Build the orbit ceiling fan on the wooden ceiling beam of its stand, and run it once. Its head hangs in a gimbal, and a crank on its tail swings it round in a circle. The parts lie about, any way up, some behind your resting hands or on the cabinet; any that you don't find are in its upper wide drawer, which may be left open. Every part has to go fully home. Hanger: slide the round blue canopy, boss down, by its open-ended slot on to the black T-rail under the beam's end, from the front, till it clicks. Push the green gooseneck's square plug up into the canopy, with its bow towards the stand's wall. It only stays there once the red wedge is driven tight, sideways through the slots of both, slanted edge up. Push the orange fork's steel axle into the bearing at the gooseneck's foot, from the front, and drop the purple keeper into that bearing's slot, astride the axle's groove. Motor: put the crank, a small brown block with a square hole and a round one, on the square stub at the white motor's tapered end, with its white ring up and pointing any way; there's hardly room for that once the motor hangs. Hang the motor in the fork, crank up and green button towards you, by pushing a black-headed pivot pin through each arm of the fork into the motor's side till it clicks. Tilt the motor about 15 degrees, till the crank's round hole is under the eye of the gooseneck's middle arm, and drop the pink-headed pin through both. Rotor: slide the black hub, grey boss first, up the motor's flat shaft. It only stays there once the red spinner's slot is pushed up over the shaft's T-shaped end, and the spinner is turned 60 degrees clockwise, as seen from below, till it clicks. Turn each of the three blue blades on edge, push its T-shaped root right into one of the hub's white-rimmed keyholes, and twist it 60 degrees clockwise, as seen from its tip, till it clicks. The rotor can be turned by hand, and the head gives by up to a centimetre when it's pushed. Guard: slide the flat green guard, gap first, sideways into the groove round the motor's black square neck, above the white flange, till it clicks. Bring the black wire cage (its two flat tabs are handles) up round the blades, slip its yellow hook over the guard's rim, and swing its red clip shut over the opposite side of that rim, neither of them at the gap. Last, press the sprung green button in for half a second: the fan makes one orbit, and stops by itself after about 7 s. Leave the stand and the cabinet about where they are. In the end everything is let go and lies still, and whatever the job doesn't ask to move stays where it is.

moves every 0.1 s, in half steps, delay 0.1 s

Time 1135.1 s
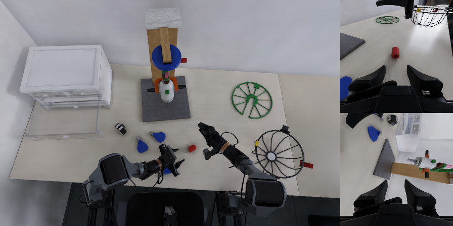C568 R537732327436528572477404517043 L517763300574554540549499413054

R500506498 L502494502
R500506498 L502496502
R500506498
R500506498
R500506498
R500506498
R502516496494500496500
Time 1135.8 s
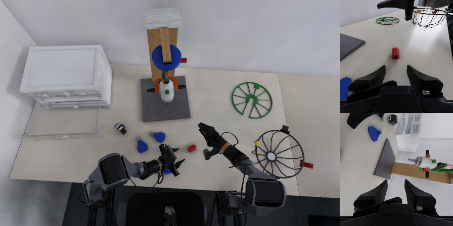C568 R537732327436528572477404517043 L517762300574553541549499413054

R509538487486500493500
R511546483481502491500
R507534486486500495500
R505518492492502499500
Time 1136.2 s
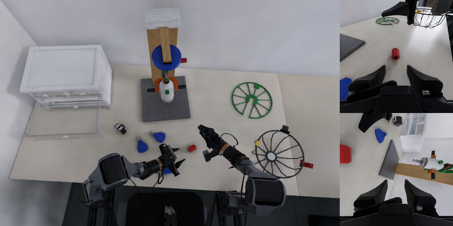C568 R538737325437535570473406523043 L517762300574553541549499413054

R504506498
R502504500
hold
hold
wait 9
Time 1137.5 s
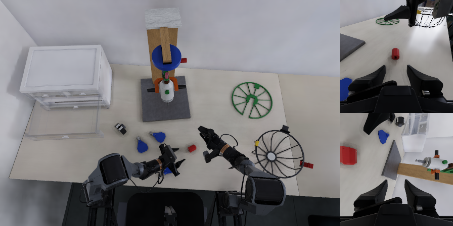C568 R538739324438537569473407525043 L517762300574553541549499413054

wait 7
L504492502502500498500
L515476509505498492500
L519470511505498490500
L515478509505500492500
L506490506
hold
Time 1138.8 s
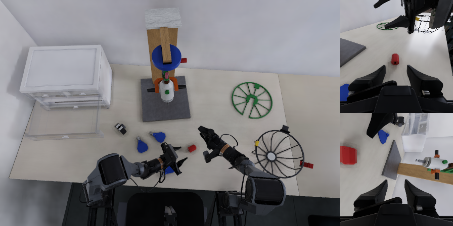C568 R538739324438537569473407525043 L520758302577549542549498413054

hold
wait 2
L513512509
L525524518500498502500
L533534522
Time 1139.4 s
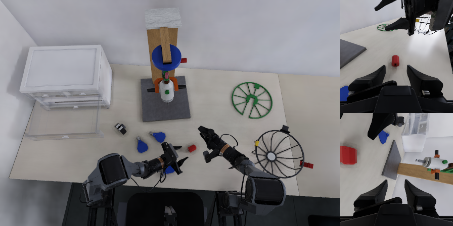C568 R538739324438537569473407525043 L522758303577547543549498413054

L529536518
L519530513
L515526509
L513524509
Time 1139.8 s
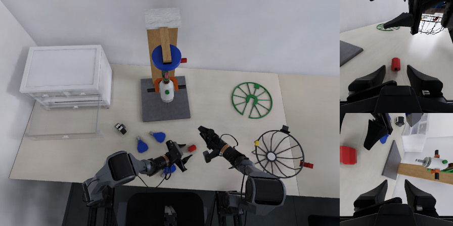C568 R538739324438537569473407525043 L527762306577547543550498413054

L512524507
L508522503
L506522504
L508522503
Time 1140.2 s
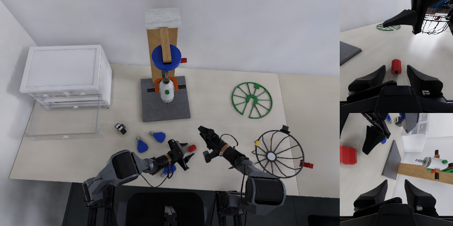C568 R538739324438537569473407525043 L529763308577546544550498414054

L508522503
L508522503
L504522500
L500520498496500506500
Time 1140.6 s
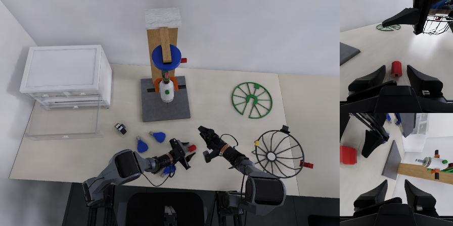C568 R538739324438537569473407525043 L531764309577546544550498414054

L496518496496500506500
L496518494496502506500
L496518494498502506500
L496518496
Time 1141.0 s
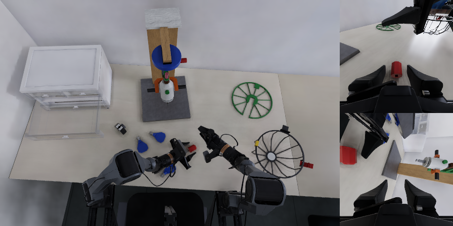C568 R538739324438537569473407525043 L531765309577547544550498414054

L496516496
L496516496
L496516496
L496516496
L496514496
L496514496
L496514496
L496512496
L496512496
L496512496
L496512496
L496512496
L496512496
L496510496
L498506496
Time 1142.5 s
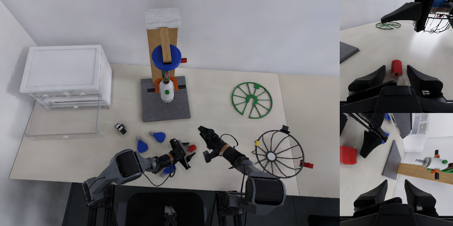C568 R538739324438537569473407525043 L531766309576548544550499414054

L498504498
hold
L500502498500500500460
L500502500498500500460
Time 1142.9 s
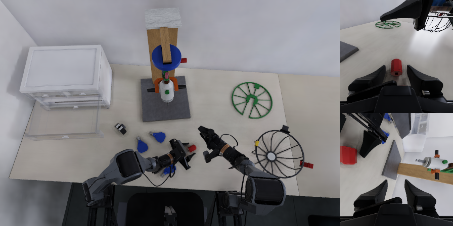C568 R538739324438537569473407525043 L531766309576548543550499413047

L500500498500500500461
L500500500500500500474
L500500500500500500474
L500500498500500500474
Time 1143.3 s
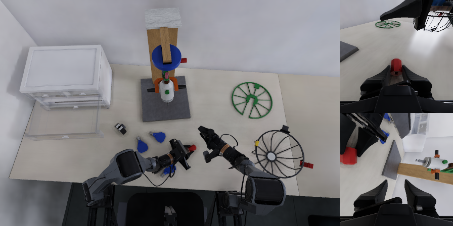C568 R538739324438537569473407525043 L531766309576548543550499413028

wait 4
L498476500
L496452500
L487434509494496496490
L479424519492494493490
L464432536485488489490
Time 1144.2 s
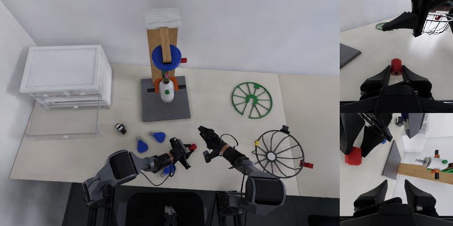C568 R538739324438537569473407525043 L530758310576549543551497414028

L453440545479484485490
L456452541479486487490
L471454546477484483490
L487456549477486481490
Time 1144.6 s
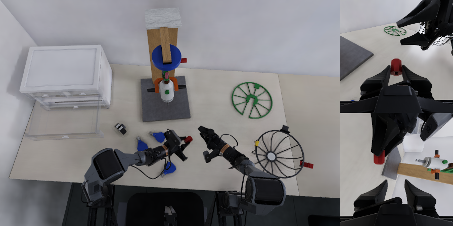C568 R538739324438537569473407525043 L523751317575548545557485419028

L495460544479488481490
L509460542485490481490
L518462535489492483490
L520466529491494485490
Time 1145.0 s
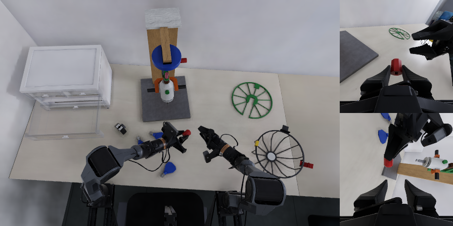C568 R538739324438537569473407525043 L523747324576547545560472425028

L518474525491494489490
L513484521493496490490
L511488519494496492490
L511488517494496492490
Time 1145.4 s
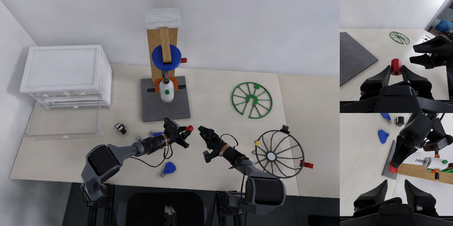C568 R538739324438537569473407525043 L525744328577545545561466428028

L511486517494496492490
L511486517494496492490
L509490513496496494490
L505492510
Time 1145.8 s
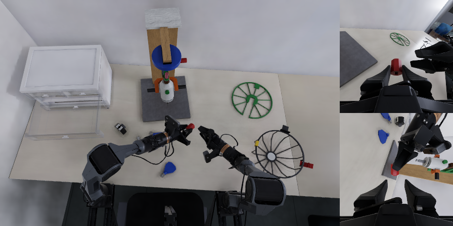C568 R538739324438537569473407525043 L527743330578544545561463430028

L504492506
L502492506
L502492506
L502492504
L502492504
L502492506
L502494506
L502492504
L502492504
L502492504
L502492504
L502492506
R487508509 L502492504
R473516520498500502500 L502494504
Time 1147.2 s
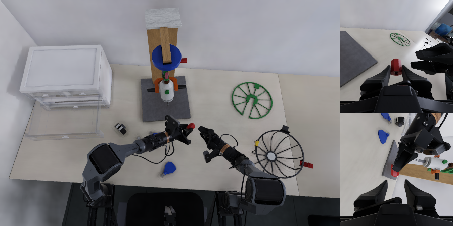C568 R538739325438537570474407526043 L527743330578544545561462431028

R466520528 L502496504
R466516532502500502500 L502494502
R475508524 L502496502
R477502519 L502496502
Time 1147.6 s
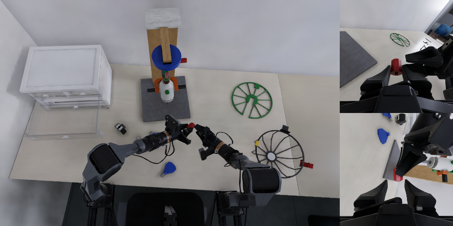C568 R534744329439538569475408529043 L527743330578544545561462431028

R477498519 L500496502
R477498519504498502500 L500496502
R483494515504498504500 L502496502
R483494513504498502500 L502496502
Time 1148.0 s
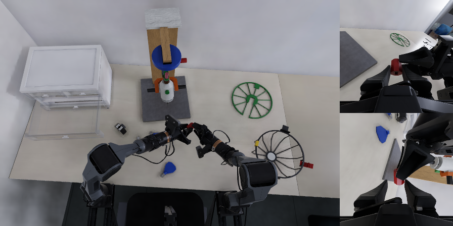C568 R532745331439538569475408529043 L527743330578544545562462431028

R483496513506498502500 L502496502
R481498515506498502500 L502494500
R481498515506496502500 L504494500
R485496513 L504494500
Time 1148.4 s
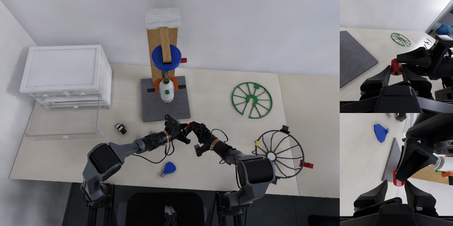C568 R530746333439538570476407529043 L527743331577544546562462431028

R486492507 L504492500
R488490503 L504492500
R490490503 L504492502
R492490502 L504492500
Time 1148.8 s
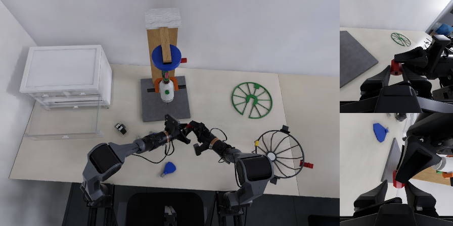C568 R530746334439538569476407529043 L527743331577544545562462431028

R492490502 L504492500
R492490502 L504492500
R492490502 L504492500
R492490502 L504492500
R490490503 L504492500
R490490503 L504492500
R492492500 L504492500
R494494500 L504494500
R494494500 L502494500
R494494500 L502496500
R494492500
R494492500
R494494500
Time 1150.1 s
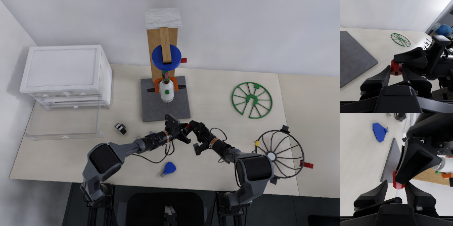C568 R529746334438537569476407528043 L527742331578544546562462431028

R494494500
R494494500
R496494500
R496494500
R496494500
R496496500
R496496500
R498496500
R498496500
R498496500
R498496502
R498496500
R498496500
R498496500
R498496500
R500490506500500498500
R505482512
R505486510
R504494504
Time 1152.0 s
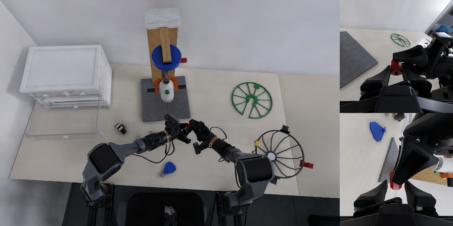C568 R529744335438536570476407527043 L527742331578543546562462431028

R506498502
R508498501
R508498501
R506498502
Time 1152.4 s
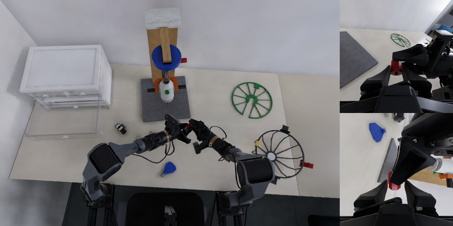C568 R528744335437536569475407527043 L527742331578543546562462431028

R506500502
R506500502
R506498502
R506500502
R506498502
R506498502
R506500502
R508502501
R510502499
R510502499
R508502500
R506502498
R504502498
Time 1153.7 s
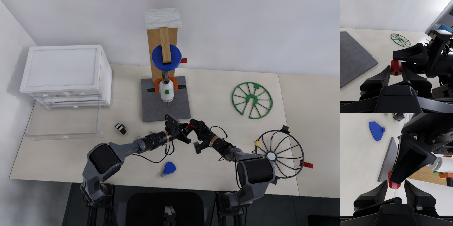C568 R529744335438536569475407527043 L527742331578543546562462431028

R504502498
R504502498
R504502498
R504502498
R504502498
R504502498
R504502498
R504502498
R504502498
R504502498500500498460
R504502498500500498460
R502500498500500498474
R502500498500500498474
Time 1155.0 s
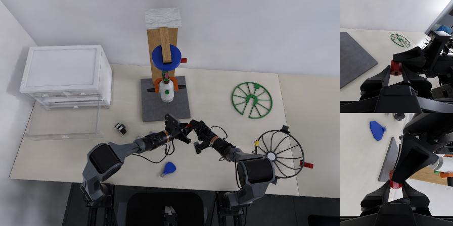C568 R529744335438537569475407527027 L527742331578543546562462431028

R502500498500500498474
hold
hold
hold
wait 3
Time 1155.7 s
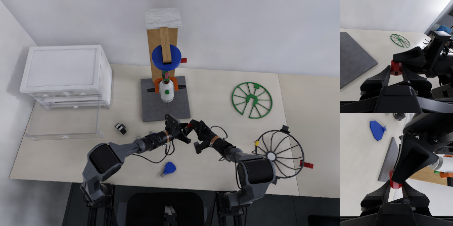C568 R530744335438537569475407527027 L527742331578543546561462431028

L498502500500500502518
L498502500500500502518
L500502498500500502514
L498502500
L498502500
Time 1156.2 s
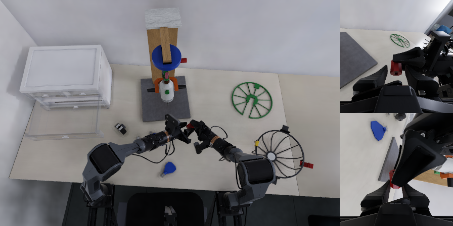C568 R529744335438538569474407527027 L527742331578543546561462431044

hold
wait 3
L490498497
L481492491
L467486482
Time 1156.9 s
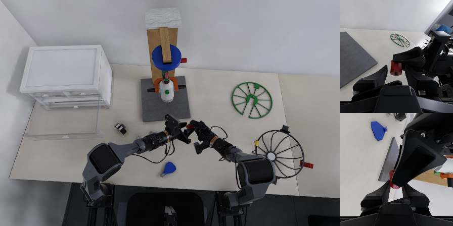C568 R529744335438538569474407527027 L527741330578543546561462431044

L454484477
L448488473498500504500
L446490475499500508500
L447510481497500520540
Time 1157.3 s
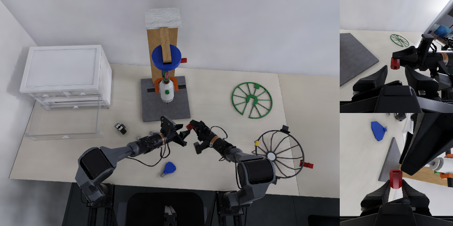C568 R529744335438538569474407527027 L521738327578543546562462431044

L447528487496500530540
L442544498495498540529
L438552504495498546510
L430550508497496550500
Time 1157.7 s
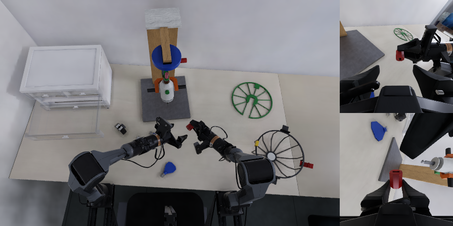C568 R529744335438538569474407527027 L512742325568559544568474431088

L429542514499494550500
L423528517499492550500
L419520517499492550500
L411514516499494550500
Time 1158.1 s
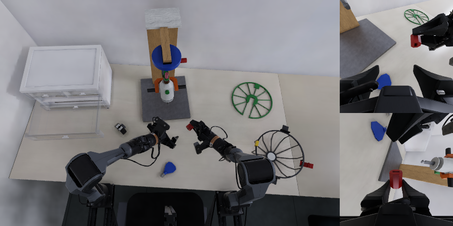C568 R530744335438538569474407527027 L500748326547576545575493434088

L407512516499492550500
L405512514497490548500
L403512514497490548500
L429506512498492534500
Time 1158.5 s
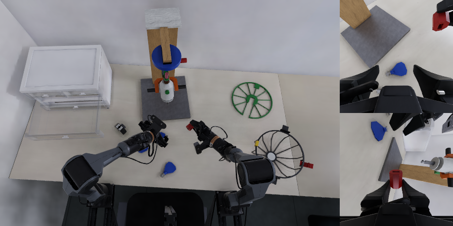C568 R530744335438538569474407527027 L486750328523586545577512437088

L429506510498492532500
L421506513496492536500
L431504512498494530500
L425506511496494532500
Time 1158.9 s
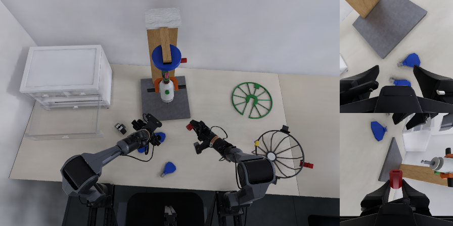C568 R530744335438538569474407527027 L474751329505590544576525440088

L419508511494492536500
L426508509494494532500
L420508507492492535500
L420508503492492535500
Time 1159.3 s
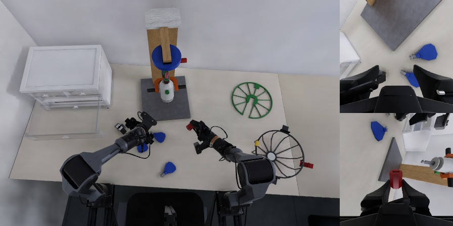C568 R530744335438538569474407527027 L465751330492590542574534442088

L422506501492492533500
L442506500494494524500
L452504499493496522500
L456504499493496520500
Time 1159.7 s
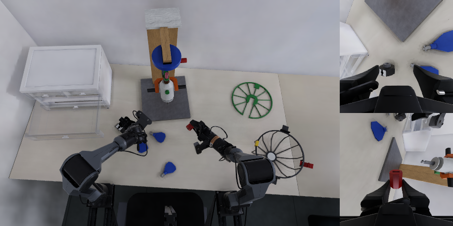C568 R530744335438538569474407527027 L455751331477589539571542444088

L456502499493496518500
L460502499493496516500
L466502498495496516500
L470502498495498514500
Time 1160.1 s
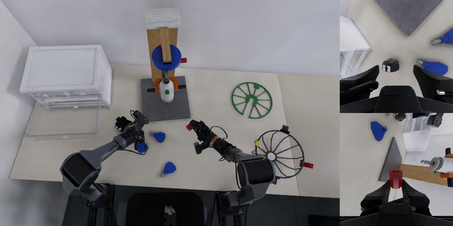C568 R530744335438538569474407527027 L450751330470588536569546444088

L470502500495498514500
L470502500495498512500
L472502500495496512500
L478504499497498510500
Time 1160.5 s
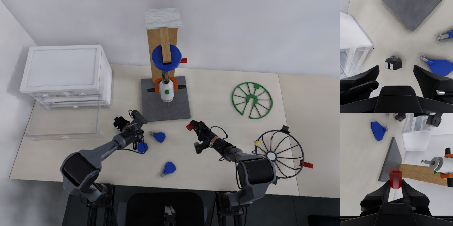C568 R529744335438538569474407527027 L447750330466588534567548444088

L484504499497498508500
L486506501498500506500
L488506499498500506500
L488506499496498506500
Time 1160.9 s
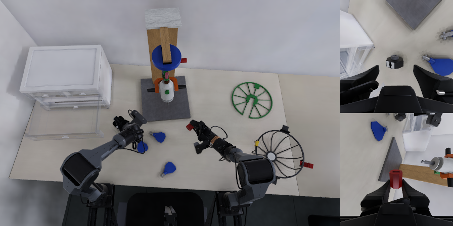C568 R529744335438538569474407527027 L447750330465587534567549444088

L488506499496498506500
L488506499496498506500
L490506499
L490506499
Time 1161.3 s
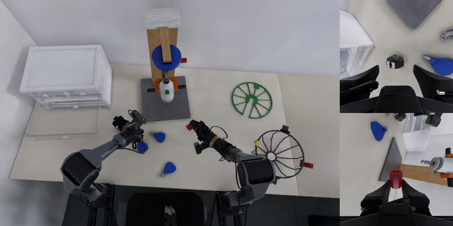C568 R529744335438538569474407527027 L446750330465587534567549444088

L490506499
L490506499
L490506499
L492504500
L494502500
hold
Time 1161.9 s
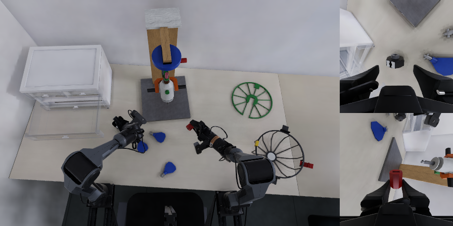C568 R529744335438538569474407527027 L445751330463587532566549444088

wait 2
L488516507
L481532513
L477542517500500502500
L481546513
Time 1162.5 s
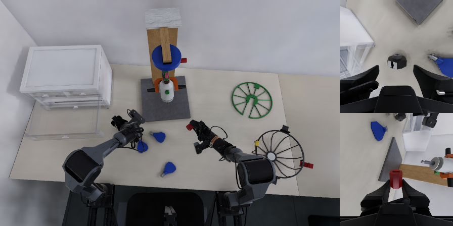C568 R530744335438538569474407527027 L443753331461586532566551444088

L489534509
L490528507
L492526504
L492526502
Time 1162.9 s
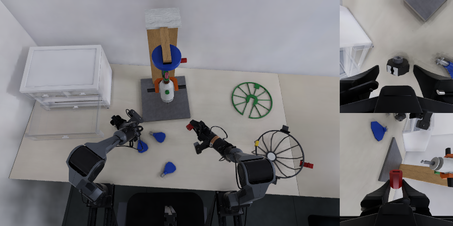C568 R530744335438538569474407527027 L441758334460586532565551444088

L496522500
L496520500
L496520500
L494522500
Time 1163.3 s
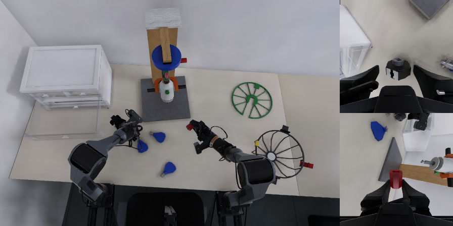C568 R530744335438538569474407527027 L439760335460586533565551444088

L494522500
L498518498
L500512496
L502508496
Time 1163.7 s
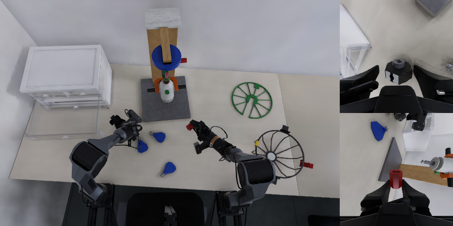C568 R530744335438538569474407527027 L438762336460586533565551444088

L502508494
L502508494
L502508494
L502508494
L502508494
L502506496
L500504498
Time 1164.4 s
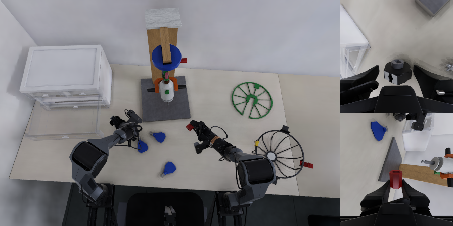C568 R530744335438538569474407527027 L439763335461586532566551444088

hold
hold
L500500498500500500460
L500500498500500500460
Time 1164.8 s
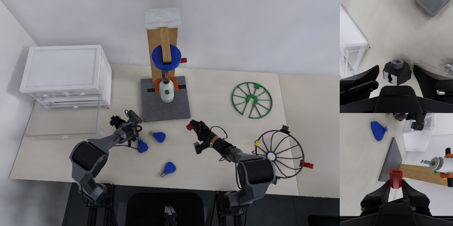C568 R530744335438538569474407527027 L439763335461586532566550444081

L500500498500500500460
L500500500500500500460
L500500500500500500460
L500500500502500500460
